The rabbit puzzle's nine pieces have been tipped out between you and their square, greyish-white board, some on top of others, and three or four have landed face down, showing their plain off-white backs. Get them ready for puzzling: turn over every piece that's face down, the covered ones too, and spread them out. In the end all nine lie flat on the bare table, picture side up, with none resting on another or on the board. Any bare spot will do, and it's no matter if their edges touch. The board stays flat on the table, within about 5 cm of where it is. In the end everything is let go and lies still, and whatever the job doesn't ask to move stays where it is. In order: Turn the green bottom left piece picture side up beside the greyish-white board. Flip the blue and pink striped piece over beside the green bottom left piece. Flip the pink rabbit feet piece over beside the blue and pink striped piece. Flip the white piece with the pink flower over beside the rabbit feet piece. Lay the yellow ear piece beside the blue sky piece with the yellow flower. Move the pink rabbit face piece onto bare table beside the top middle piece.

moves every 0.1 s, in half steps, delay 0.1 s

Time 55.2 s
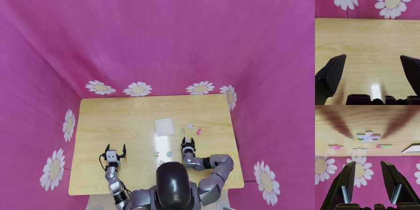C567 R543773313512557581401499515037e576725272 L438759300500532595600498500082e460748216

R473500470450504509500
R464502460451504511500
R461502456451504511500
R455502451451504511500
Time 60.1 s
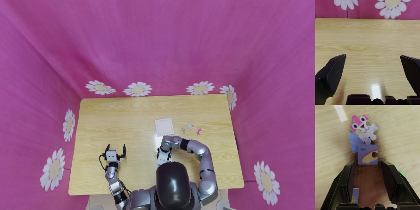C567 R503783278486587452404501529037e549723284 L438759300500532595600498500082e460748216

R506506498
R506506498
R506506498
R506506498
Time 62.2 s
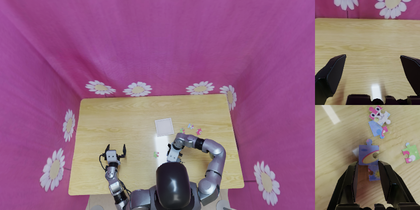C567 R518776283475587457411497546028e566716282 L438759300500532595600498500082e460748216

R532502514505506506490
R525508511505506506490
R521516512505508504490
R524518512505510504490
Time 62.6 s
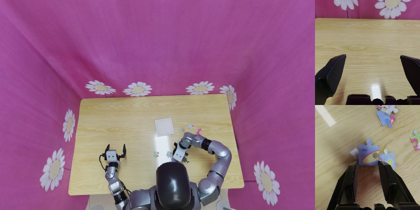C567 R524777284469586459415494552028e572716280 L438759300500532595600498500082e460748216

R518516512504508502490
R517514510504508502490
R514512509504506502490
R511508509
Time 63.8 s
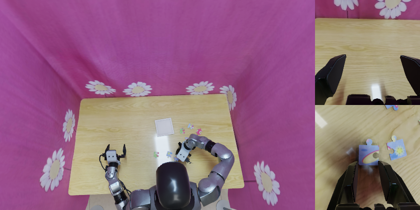C567 R527782286462586466421489560028e575718277 L438759300500532595600498500082e460748216

hold
hold
hold
hold
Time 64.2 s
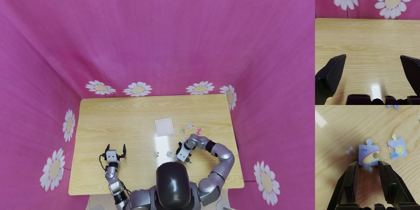C567 R528782287462586466421489560028e576718277 L438759300500532595600498500082e460748216

R500500500500500500514
R500500500500500500509
R500500500500500500506
hold
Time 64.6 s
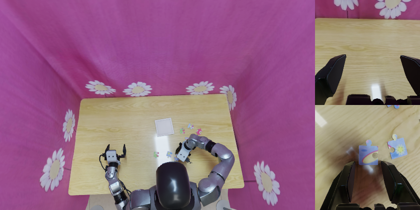C567 R528782287462586466421489560037e576718277 L438759300500532595600498500082e460748216

hold
hold
R500492500
R500486500
R489472491498508497500
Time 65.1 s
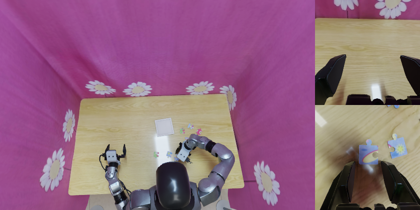C567 R528782287462586467421489560037e576717276 L438759300500532595600498500082e460748216

R477460485496516498500
R454458467493522497500
R439466456492522499500
R449478463494516499500
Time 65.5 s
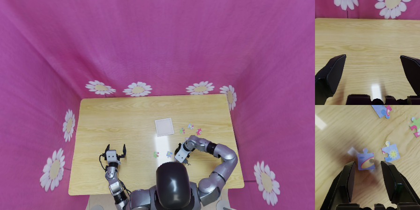C567 R524777284462587469426491567037e578714276 L438759300500532595600498500082e460748216

R449488460494514499500
R444492456496516498500
R442492453496514498500
R443498452495516496500
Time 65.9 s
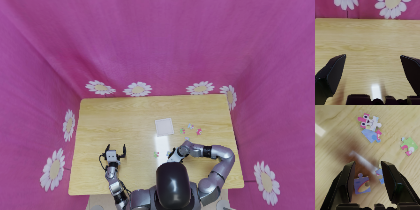C567 R515775277459586470432494573037e575716278 L438759300500532595600498500082e460748216

R446502455495516496500
R450504457495514496500
R466504470498510497500
R474508474498510497500
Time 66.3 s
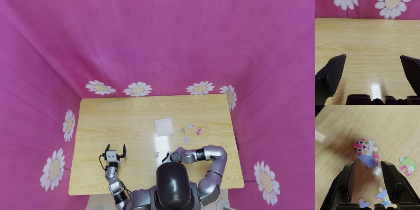C567 R506775270458586472439496579037e568721280 L438759300500532595600498500082e460748216

R479510478496510498500
R479510478496508498500
R482508481497506500500
R484506482497506500500
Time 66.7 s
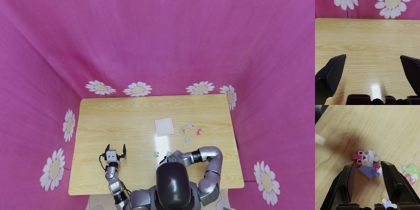C567 R502777267458587474444497582037e563724280 L438759300500532595600498500082e460748216

R487506485497506500500
R491504487
R492506489496508498500
R493510490495514496500
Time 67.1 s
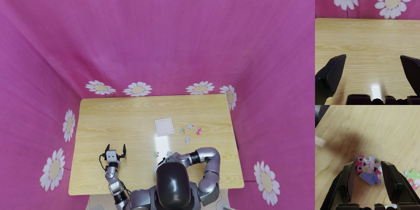C567 R500778265457587475447498585037e561727280 L438759300500532595600498500082e460748216

R493508490495512496500
R496504491496506498500
R498500494e500512493
R497500492
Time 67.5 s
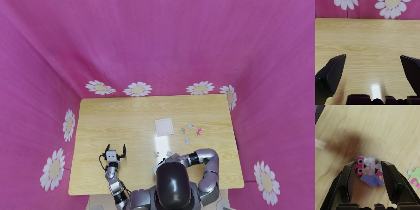C567 R499779265457587476453501588037e560729279 L438759300500532595600498500082e460748216

R495498494
R495496496
R497498495
R498498497
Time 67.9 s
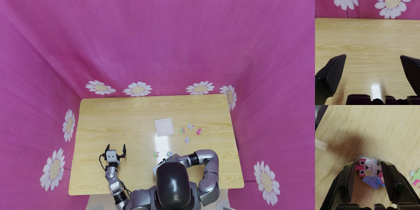C567 R499779264457587475453502588037e560730278 L438759300500532595600498500082e460748216

hold
hold
hold
hold
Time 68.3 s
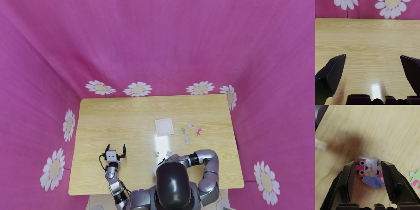C567 R499779264457587475452501588037e560730278 L438759300500532595600498500082e460748216

R502508499
R500514500
R500518500
R503520500
R502520499
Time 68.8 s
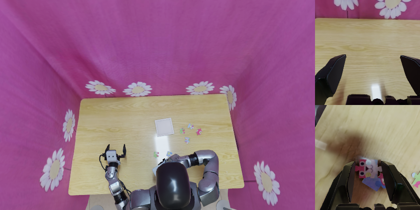C567 R499781264457587475452502588037e560731277 L438759300500532595600498500082e460748216

R502520499
R501514502
R501508502
R503506500
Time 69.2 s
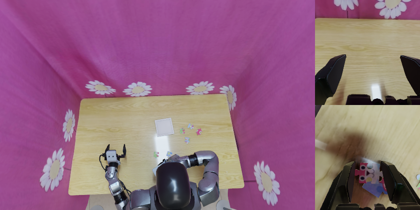C567 R499783264457587475452502588037e560731277 L438759300500532595600498500082e460748216

R503506500
R503506500
R503506500
R504506499
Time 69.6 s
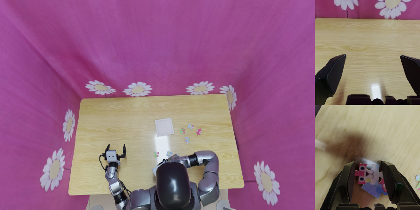C567 R499783264456586475452501588037e560731277 L438759300500532595600498500082e460748216

R504506499
R504504499
R506504501
R506498501
R504492499
R508492501
R511492505
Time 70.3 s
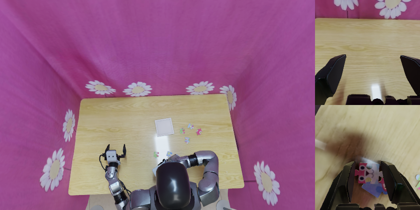C567 R499783264457587476452501588037e560731277 L438759300500532595600498500082e460748216

R506498505
R500504503
R497504500
hold
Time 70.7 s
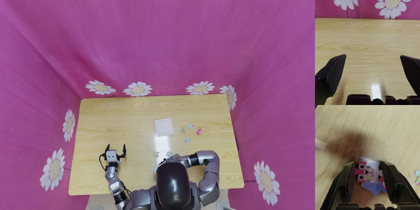C567 R500783265457587476452501588037e561731277 L438759300500532595600498500082e460748216

R502504499
R503504498
R504504499
R504504499
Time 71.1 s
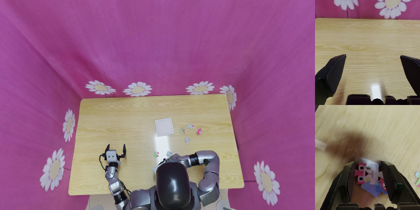C567 R500783265456586475452501588037e561731277 L438759300500532595600498500082e460748216

R504502499
R504504499
R504504499500502500480
R504504499500500500480
R504502499500502497487
R504502502500502497490
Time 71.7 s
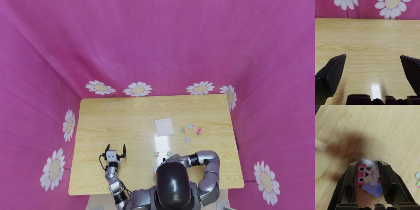C567 R500783264456586474452501588027e561731277 L438759300500532595600498500082e460748216

R504502502500502497490
R503502500499500498490
R503494500
R504486502
R483474517500514500490
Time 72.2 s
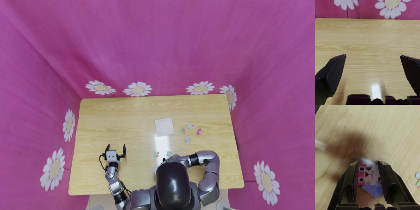C567 R500783265457587475452501588027e561731277 L438759300500532595600498500082e460748216

R461464528501522502490
R452462529500524503490
R465472530500520500490
R474492526498520501490
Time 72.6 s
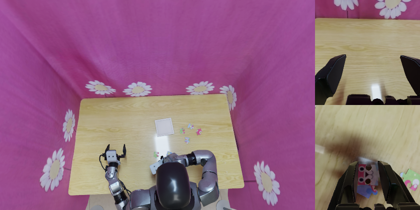C567 R495779268455587480461501592027e557732277 L438759300500532595600498500082e460748216

R477504519500520503490
R477510516500520503490
R481508514501516502490
R482506513501514502490
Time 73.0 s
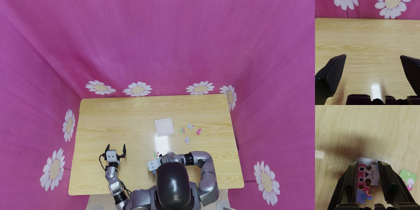C567 R492780271454587485472502596027e554734276 L438759300500532595600498500082e460748216

R485504510500512503490
R489506508500514503490
R490508507500518503490
R492506506502514503490
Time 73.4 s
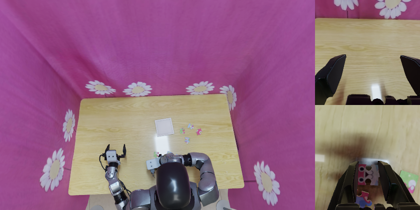C567 R491783272453587488480503598027e552736274 L438759300500532595600498500082e460748216

R493500507502508503490
R497498507
R498498504
R498498504
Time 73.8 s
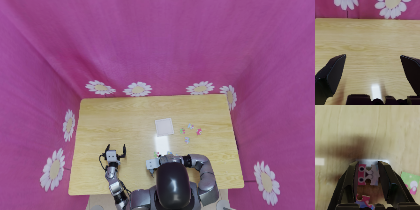C567 R490783272451587490484502599027e552738273 L438759300500532595600498500082e460748216

R498498504
hold
hold
hold
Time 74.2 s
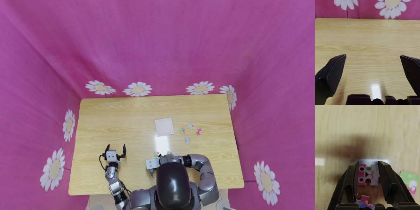C567 R490783272451587491485502599027e551738273 L438759300500532595600498500082e460748216

hold
hold
R499498498500500500514
R499498498500500500510
R499500498500500500506
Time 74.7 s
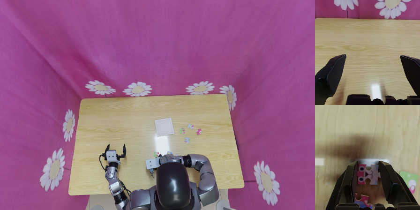C567 R490783273452587491485502599033e551738273 L438759300500532595600498500082e460748216

hold
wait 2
R499492498
R499486498
R510468500
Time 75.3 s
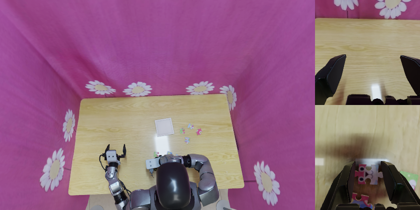C567 R490783273452587492486501599037e551737273 L438759300500532595600498500082e460748216

R520454503
R542446504
R561448506
R571452506
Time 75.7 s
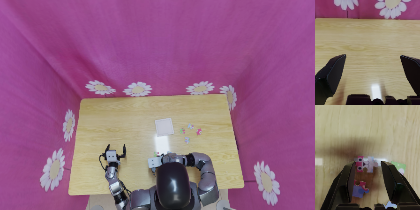C567 R494776275452587494486500599037e555735274 L438759300500532595600498500082e460748216

R571456503
R559466500
R560468501e570454499
R557470501e571448493
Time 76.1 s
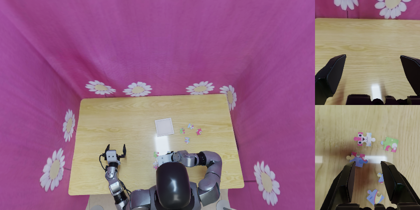C567 R507769276452588494487500599037e567730275 L438759300500532595600498500082e460748216

R557474501
R538476498496496505500
R533482498
R527484500
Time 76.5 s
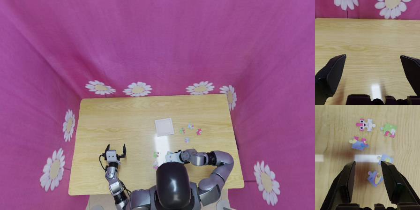C567 R516765277452587493486500599037e577722273 L438759300500532595600498500082e460748216

R523488501
R518490502
R516492501
R514492502e517474493
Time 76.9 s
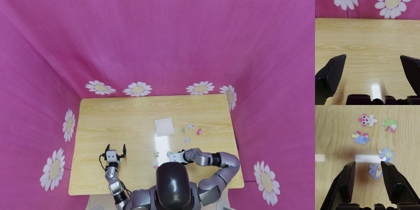C567 R520764277451587492485501599037e582718270 L438759300500532595600498500082e460748216

R517494503e517472490
R520496500
R516498501
R511498502
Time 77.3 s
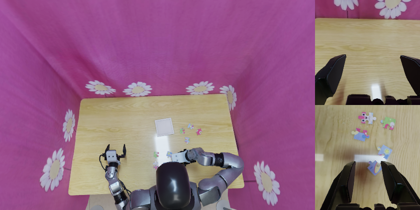C567 R523762278451587492484500599037e585715269 L438759300500532595600498500082e460748216

R505500504
R505500504
R505500504
R504500502
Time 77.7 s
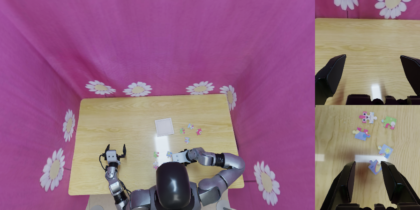C567 R523762278451587492484501599037e585714268 L438759300500532595600498500082e460748216

R504500502
hold
hold
hold
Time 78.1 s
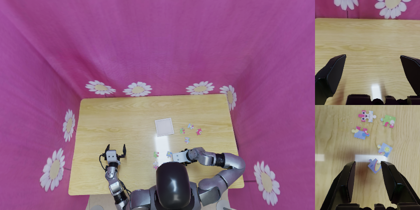C567 R524762278451587492485501599037e585714268 L438759300500532595600498500082e460748216

hold
hold
hold
hold
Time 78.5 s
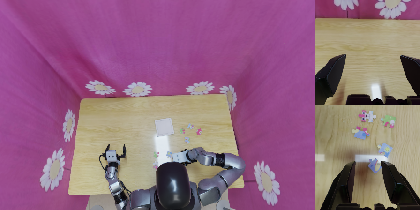C567 R524762278451587492485501599037e585714268 L438759300500532595600498500082e460748216

hold
hold
hold
hold
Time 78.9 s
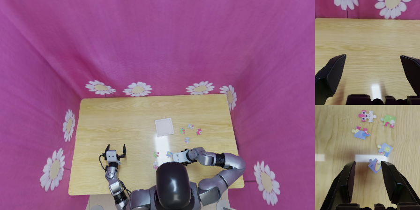C567 R524762278451587492485501599037e585714268 L438759300500532595600498500082e460748216

hold
hold
hold
hold
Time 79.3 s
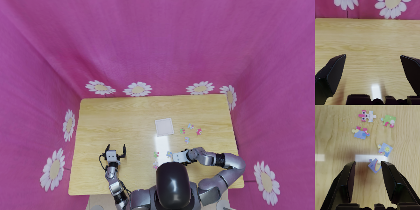C567 R524762278451587492485501599037e585714268 L438759300500532595600498500082e460748216

done
